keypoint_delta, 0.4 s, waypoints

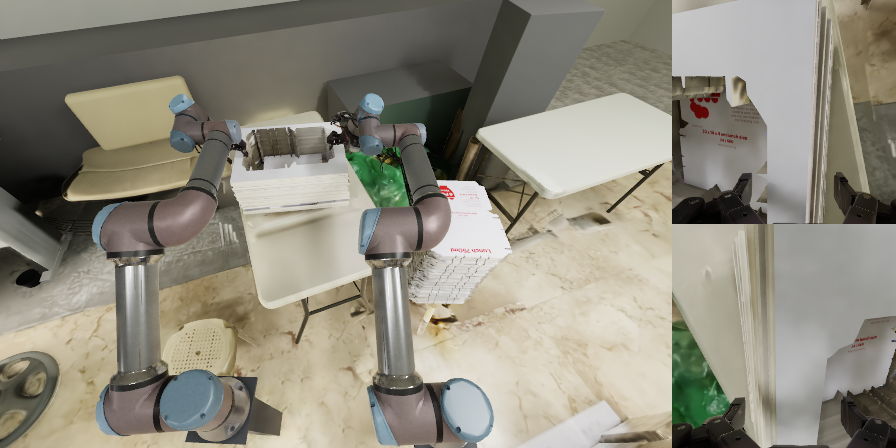R 1 768 1007, -37 86 35, -93 -36 -9, 88. L -431 772 968, 34 92 21, -93 36 -9, 77. Camera 958, -2 79 62, 100 2 0

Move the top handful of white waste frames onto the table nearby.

R493521506499500501499500501 L505521503505500500496503499
